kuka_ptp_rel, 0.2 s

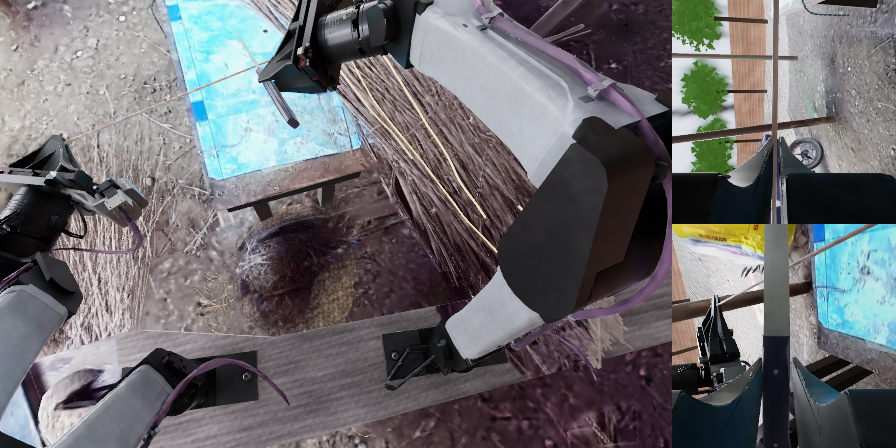R joints 14 106 89 -28 -44 43, 405 33 167, 32 80 -51, 0 -54 -84, 21. L joints 37 75 23 38 51 93, 347 335 127, 96 -25 -15, -17 -9 -98, 3. Camera 63 6 532, 30 -10 -95, -12 -99 6

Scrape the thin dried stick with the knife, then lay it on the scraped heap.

R: PTP_REL {A1 4.34, A2 -1.04, A3 -1.87, A4 3.15, A5 3.51, A6 3.69}
R: GRIP(0.0)
L: PTP_REL {A1 0.00, A2 -0.20, A3 0.05, A4 0.22, A5 0.03, A6 -0.21}
L: GRIP(0.0)
